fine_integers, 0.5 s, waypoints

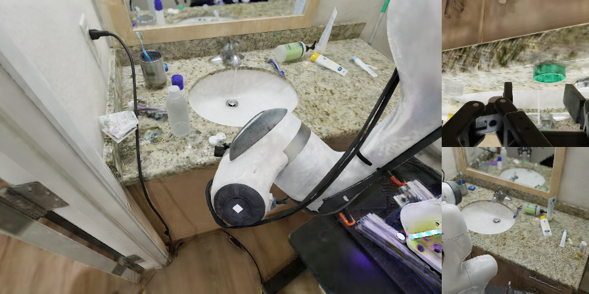R 423 311 30, 59 -52 -62, 65 76 -1, 54. Camera 144 570 509, 51 -34 -79, -52 -86 3
42254,31107,3048,7830,21290,-3988,5425

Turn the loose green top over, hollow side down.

43580,31444,1974,7611,20758,-3993,5390
